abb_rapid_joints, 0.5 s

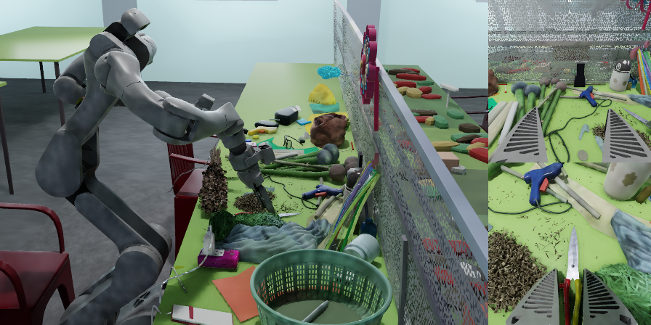R joints 21 -54 -95 -126 120 -34 -58, 453 -55 42, 37 20 -91, 48 -88 0, 45. L joints 126 -17 -5 -163 6 16 -20, 341 246 190, 93 -3 -36, -3 -100 -1, 119. Camera 546 -1769 827, -9 93 -34, 100 10 0
T_ROB_R: MoveAbsJ [20.7,-54.2,-94.9,-126.3,119.6,-33.9,-58.1], vmax, fine, tool0;
T_ROB_R: g_MoveTo 45.2;
T_ROB_L: MoveAbsJ [126.4,-16.6,-5.3,-163.0,5.9,15.8,-19.8], vmax, fine, tool0;
T_ROB_L: g_MoveTo 119.2;

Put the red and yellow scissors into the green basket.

T_ROB_R: MoveAbsJ [21.5,-54.2,-97.9,-126.2,118.7,-31.1,-57.6], vmax, fine, tool0;
T_ROB_R: g_MoveTo 45.5;
T_ROB_L: g_MoveTo 119.1;
